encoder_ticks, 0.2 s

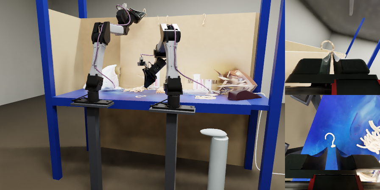R joints 23 107 75 -63 -47 -96, 256 -11 73, -34 65 -68, 89 46 -1, 30. L joints -9 107 107 43 20 -51, 502 75 568, 63 -43 65, -77 -49 42, 6. Camera -1009 -361 268, 94 28 -19, 28 -96 0
2309,3265,2901,1334,1514,960,30,1951,3261,3269,2540,2271,1468,6

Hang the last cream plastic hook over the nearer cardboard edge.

2312,3298,2894,1369,1484,961,30,1949,3265,3267,2543,2270,1463,0
